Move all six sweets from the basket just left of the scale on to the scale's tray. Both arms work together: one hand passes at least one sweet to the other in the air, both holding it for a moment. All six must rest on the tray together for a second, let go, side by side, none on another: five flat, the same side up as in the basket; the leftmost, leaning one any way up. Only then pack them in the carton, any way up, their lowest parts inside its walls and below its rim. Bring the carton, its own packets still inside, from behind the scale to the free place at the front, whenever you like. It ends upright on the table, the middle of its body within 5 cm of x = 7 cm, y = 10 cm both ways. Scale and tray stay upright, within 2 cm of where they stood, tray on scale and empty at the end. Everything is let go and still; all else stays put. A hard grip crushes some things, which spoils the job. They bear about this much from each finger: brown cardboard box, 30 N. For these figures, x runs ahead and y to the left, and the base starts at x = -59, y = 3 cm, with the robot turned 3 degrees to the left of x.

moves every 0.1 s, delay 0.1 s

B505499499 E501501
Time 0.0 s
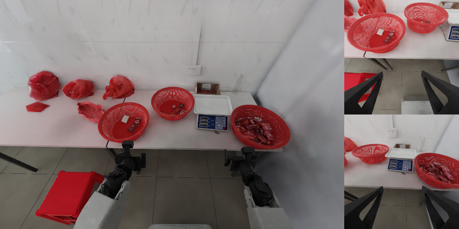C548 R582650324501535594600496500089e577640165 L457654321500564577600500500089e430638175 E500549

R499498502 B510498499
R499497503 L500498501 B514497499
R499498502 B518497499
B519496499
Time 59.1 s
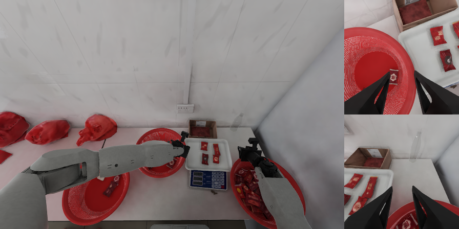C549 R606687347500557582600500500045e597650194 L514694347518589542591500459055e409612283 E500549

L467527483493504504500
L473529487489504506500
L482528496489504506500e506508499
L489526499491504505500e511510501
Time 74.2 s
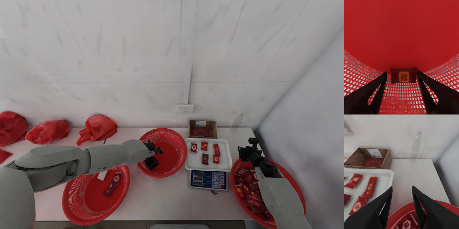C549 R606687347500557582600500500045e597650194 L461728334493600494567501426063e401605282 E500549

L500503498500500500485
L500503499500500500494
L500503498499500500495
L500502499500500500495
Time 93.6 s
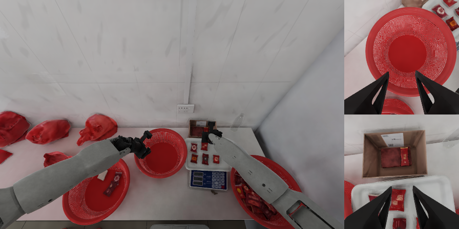C549 R559697367509586550599498484048e609641247 L461686343535587535571500429060e376605245 E500549

R493504461
R495504461
R492506458499501500500
R483508455498501502500e456525442
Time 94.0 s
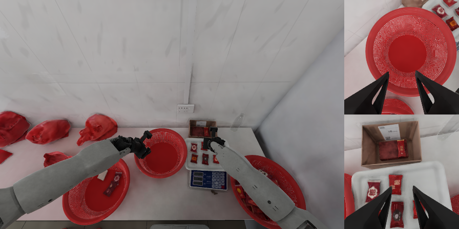C549 R560696356511586551598498481048e606646234 L461686343535587535571500429060e376605245 E500549

R483509463e467517457
R487508467e476511464
R491505474499501501500
R497502480
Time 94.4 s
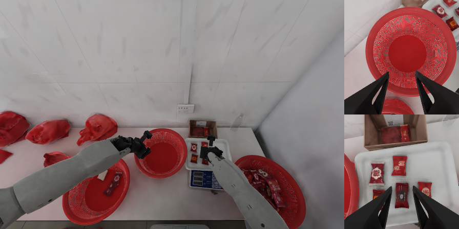C549 R554698344509587548598500481048e595652220 L461686343535587535571500429060e376605245 E500549

R496502483
R498501489
R498504491
R499506491e490503489
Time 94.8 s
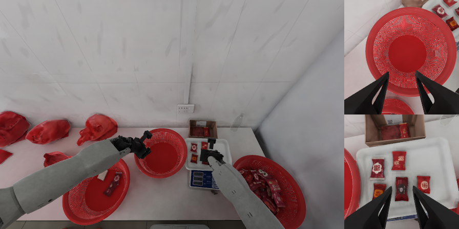C549 R554697339510586549598500480048e593653214 L461686343535587535571500429060e376605245 E500549

R499506492e489503488
R496507490
R495507491
R498506492
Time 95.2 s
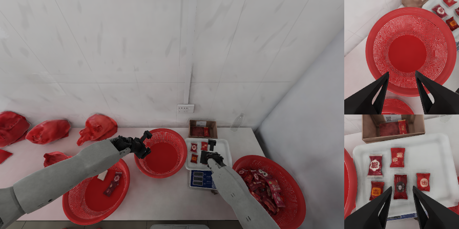C549 R554699337511587549598500479048e590654210 L461686343535587535571500429060e376605245 E500549

R500504494e492502492
R500503496e492502493
R497503496
R498501498
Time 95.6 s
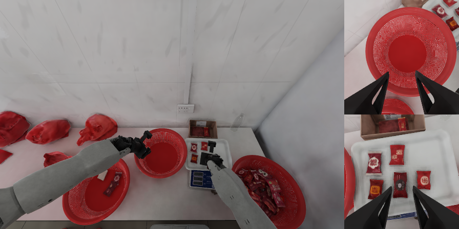C549 R554700336511586549598500479048e588654208 L461686343535587535571500429060e376605245 E500549

hold
R500501498
R500501498
hold
hold
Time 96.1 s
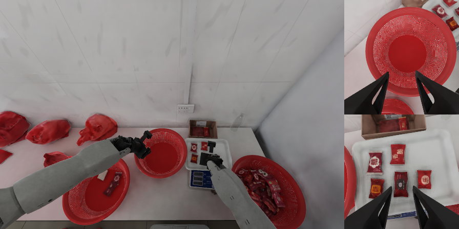C549 R553700335510587549598500479048e588654208 L461686343535587535571500429060e376605245 E500549

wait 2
R499506503
R497512505
R498509505
R500508504e490503500
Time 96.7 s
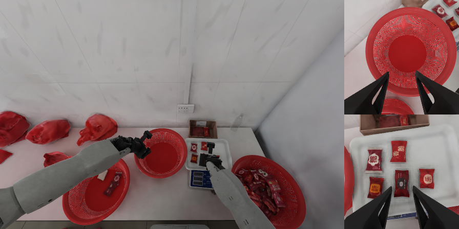C549 R552704334510587548598500480048e587654208 L461686343535587535571500429060e376605245 E500549

R500507504e489503499
R498509501
R498509500
R500508501
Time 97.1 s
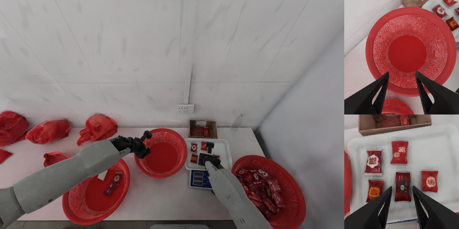C549 R552705336510587549598500480048e585654208 L461686343535587535571500429060e376605245 E500549

R501508501
R500507501e491502498
R500505501e489502497
R499504500
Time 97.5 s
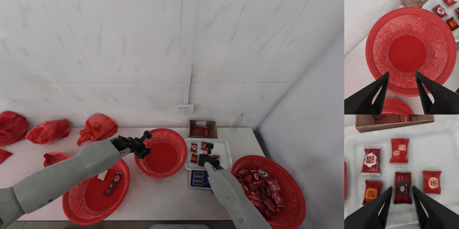C549 R553707337510586549598500480048e584654208 L461686343535587535571500429060e376605245 E500549

R497504499500500500474
R499504499500500499474
R500503500500500500487
R501503499
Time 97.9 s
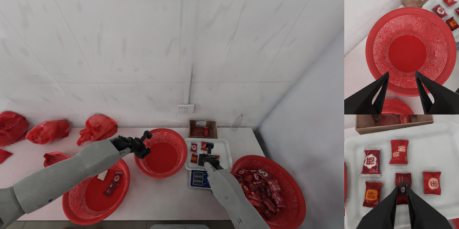C549 R552707337510586550598500480021e583655208 L461686343535587535571500429060e376605245 E500549

R501503499
R500503499
R500503499
R501503499
R501502500
R500502500
R500502499
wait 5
R500501500500500500527
R500502500500500500527
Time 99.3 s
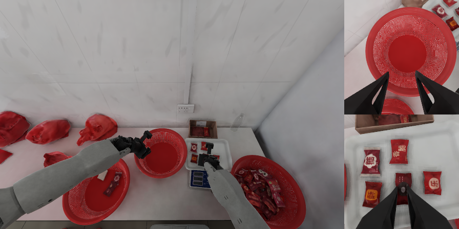C549 R552707337509586550598501480027e583655208 L461686343535587535571500429060e376605245 E500549

R503502499499501498515
R505502499
R504502499
R504502499
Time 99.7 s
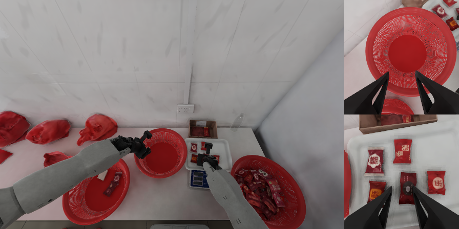C549 R550707337509586550598501480047e582655208 L461686343535587535571500429060e376605245 E500549

R504502499
R504494499
R503486500
R497475503
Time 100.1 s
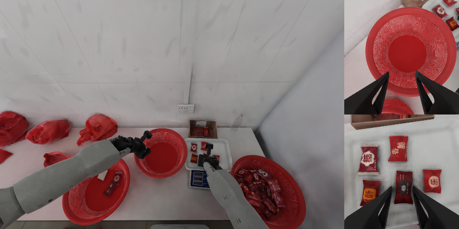C549 R553708335512587548598497479048e582655208 L461686343535587535571500429060e376605245 E500549

R493469505503499502500
R494478505503500502500
R494489503502500502500e490502498
R494495502e490502498
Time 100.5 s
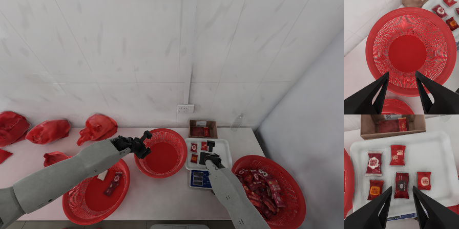C549 R554701336512587549598497480048e581655207 L461686343535587535571500429060e376605245 E500549

R494496502
R495495504
R496494504
R497495503
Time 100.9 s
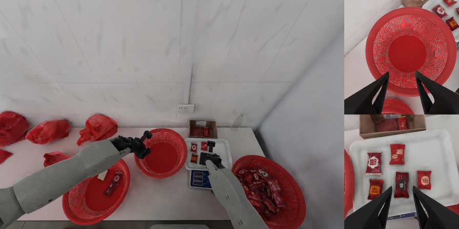C549 R553701336512587548598498479048e579655206 L461686343535587535571500429060e376605245 E500549

R498498502
R498498502
hold
hold
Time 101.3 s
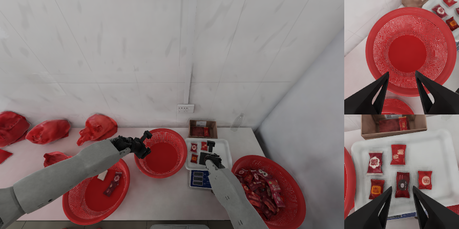C549 R553701336511587548598499479048e579655206 L461686343535587535571500429060e376605245 E500549

hold
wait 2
R501507501500501501500
R503513503500502501500
R503511502
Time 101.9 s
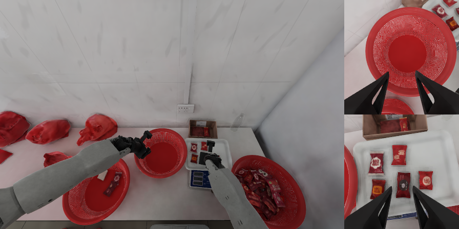C549 R552701336511587549598500479048e579655206 L461686343535587535571500429060e376605245 E500549

R502512500
R501510501e494501499
R502510501e493501499
R499509499
